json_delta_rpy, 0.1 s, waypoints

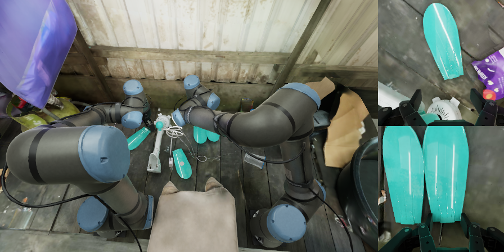R 558 -27 10, -3 -13 -99, -10 99 -12, 53. L 459 244 74, 1 0 -100, 80 60 0, 87. Camera -81 -9 983, 52 3 -86, 5 -100 -1

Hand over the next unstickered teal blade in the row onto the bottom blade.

{"right": {"position": {"x": -1.9, "y": -2.1, "z": 6.0}, "rotation": {"roll": -0.3, "pitch": -0.1, "yaw": -0.1}, "grip": 0.53}, "left": {"position": {"x": -1.6, "y": -8.1, "z": 14.0}, "rotation": {"roll": 0.6, "pitch": 0.2, "yaw": -6.1}, "grip": 0.99}}
